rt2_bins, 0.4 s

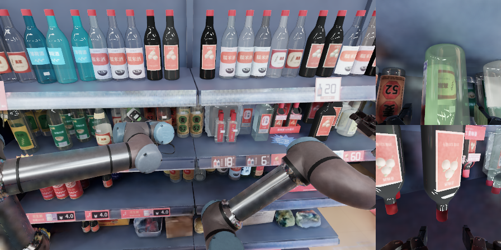R 275 -946 178, 84 38 37, -41 91 0, 54. L 518 -23 92, 87 38 -31, -39 92 0, 87. Camera -360 -105 538, 87 -17 -46, -19 -98 0

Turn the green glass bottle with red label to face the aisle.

0 128 128 128 128 128 128 99 128 128 128 128 128 128 0
